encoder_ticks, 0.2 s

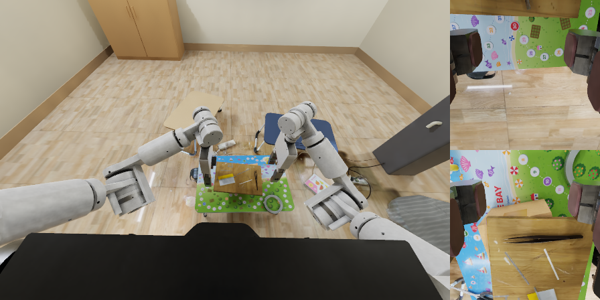R joints 138 -94 54 76 26 -117 -47, 503 -286 171, 0 0 -100, -100 7 0, 101. L joints -126 -106 150 -75 -26 107 25, 470 80 159, -1 0 -100, -100 5 1, 101. Torso joints 39. Base. Camera 65 -3 962, 59 0 -80, 2 -100 2
3621,978,2668,2917,2348,718,1510,101,611,841,3760,1191,1755,3260,2333,101,39,0,0,2048

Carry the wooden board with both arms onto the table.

3611,980,2663,2908,2343,736,1508,101,613,841,3761,1197,1757,3253,2336,101,39,0,0,2048
